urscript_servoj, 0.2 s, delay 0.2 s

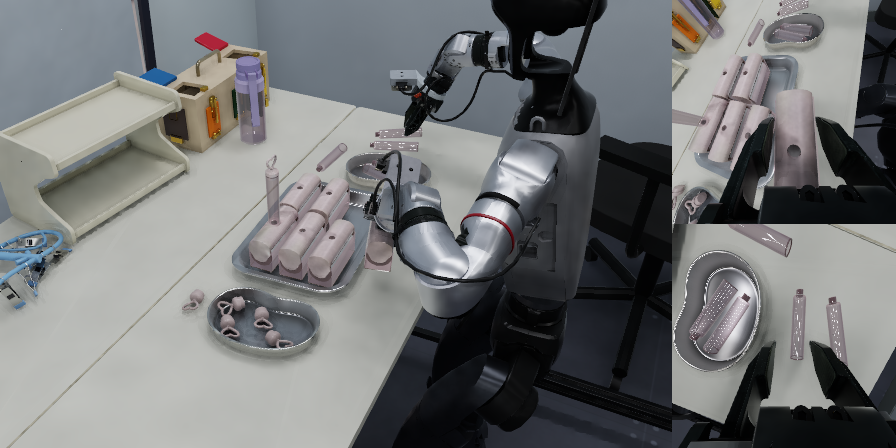R joints -51 -84 52 26 58 44 42, 296 -338 63, 42 18 -89, 34 -94 -3, 39. L joints -21 78 -21 -53 -52 42 -16, 205 57 111, 35 -69 -63, -94 -27 -23, 46. Camera -73 907 735, 32 -75 -58, -92 -40 0
servoj([-0.8897, -1.4578, 0.9097, 0.4535, 1.0083, 0.7607, 0.7283]) # right
rq_move(134) # right
servoj([-0.3714, 1.3659, -0.3628, -0.9238, -0.9029, 0.7264, -0.2835]) # left
rq_move(111) # left

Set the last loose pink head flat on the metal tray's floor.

servoj([-0.9198, -1.3823, 0.9411, 0.5327, 0.9409, 0.7943, 0.7102]) # right
servoj([-1.1423, 0.8661, -0.6671, -0.5503, -1.0352, 1.1322, -0.3321]) # left
rq_move(158) # left
